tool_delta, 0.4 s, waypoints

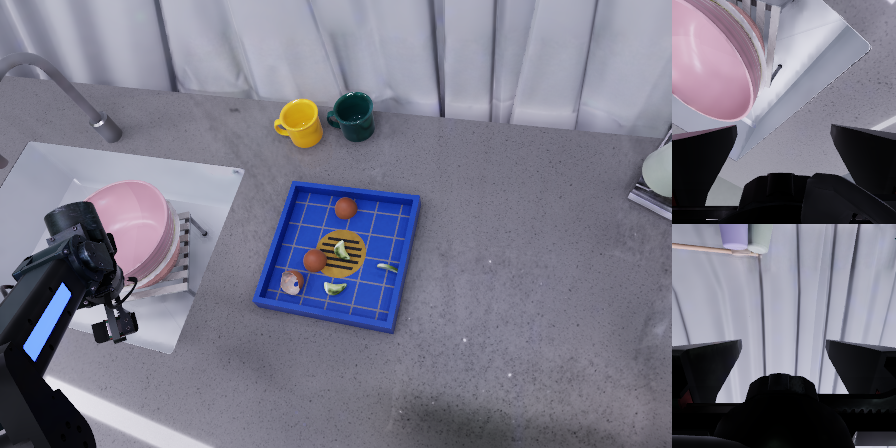R 266 565 61, 13 5 99, -99 1 13, 84. L -515 690 284, -48 86 16, 27 33 -91, 83. Camera 850, -18 87 46, 98 21 0

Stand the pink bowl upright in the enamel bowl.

done
